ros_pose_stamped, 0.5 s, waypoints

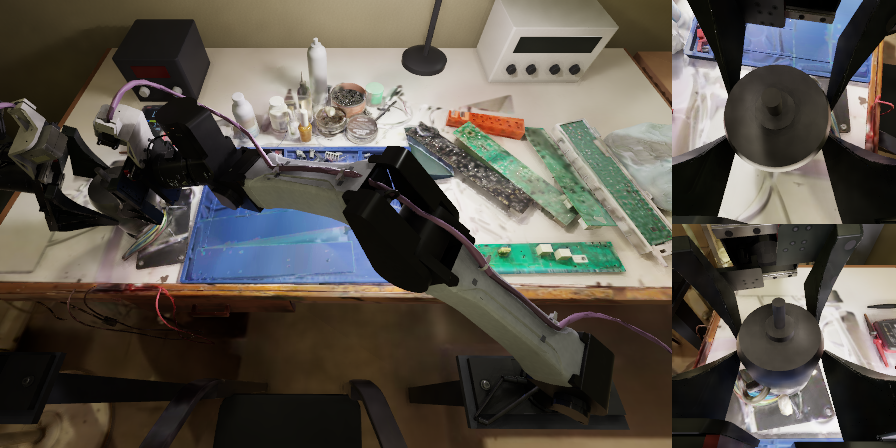R 289 232 100, -1 99 -16, 100 1 0, 87. L 285 272 81, 17 -85 -50, -98 -19 -1, 87. Camera -19 -122 524, 49 1 -87, 1 -100 0
right_pose: {position: {x: 0.2888, y: 0.2321, z: 0.1000}, orientation: {x: -0.534, y: -0.542, z: -0.458, w: 0.460}}
right_gripper: {position: 0.0870}
left_pose: {position: {x: 0.2850, y: 0.2722, z: 0.0811}, orientation: {x: 0.666, y: -0.555, z: 0.387, w: 0.315}}
left_gripper: {position: 0.0870}

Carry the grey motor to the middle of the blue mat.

right_pose: {position: {x: 0.2890, y: 0.2322, z: 0.1000}, orientation: {x: -0.534, y: -0.542, z: -0.458, w: 0.460}}
left_pose: {position: {x: 0.2852, y: 0.2722, z: 0.0811}, orientation: {x: 0.666, y: -0.555, z: 0.387, w: 0.314}}
left_gripper: {position: 0.0464}
